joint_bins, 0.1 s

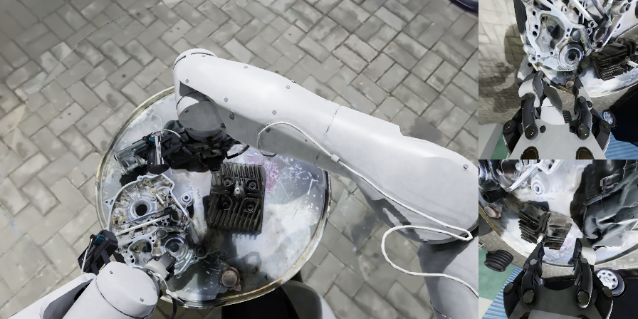R joints 26 -90 -32 -51 32 -39 79, 485 -13 123, -12 6 -99, 99 -12 -13, 56. L joints 116 56 -126 -133 -130 43 15, 297 150 124, 14 -6 -99, 54 -83 12, 53. Camera 277 -7 765, 28 -9 -96, -32 -95 -1

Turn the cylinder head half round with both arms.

128 129 128 126 128 128 127 120 130 137 124 131 108 119 137 111
